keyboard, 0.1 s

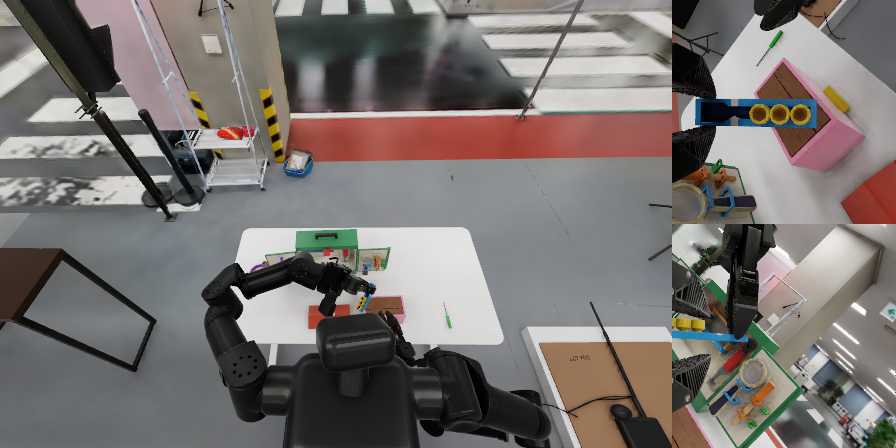R 148 1048 405, -33 -7 94, 65 71 28, 35. L 108 1035 506, 61 75 24, -66 31 69, 25. Camera 1263, -2 79 62, 100 2 0

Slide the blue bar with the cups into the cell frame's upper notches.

L> d2 r3 q1 l1 x25
